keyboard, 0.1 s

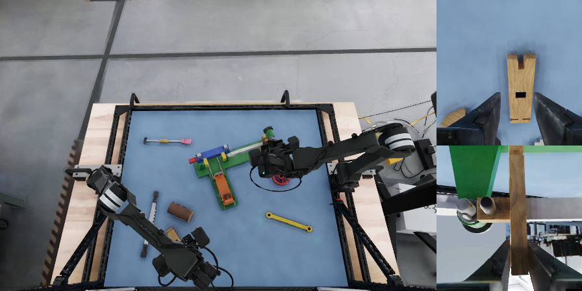R 169 891 431, -29 51 81, -94 0 -34, 12. L -140 972 61, -15 97 20, -82 -1 -58, 26. Camera 1031, -1 91 42, 100 1 0

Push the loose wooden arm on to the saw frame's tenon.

R> x12 L> a1 f1 s1 q1
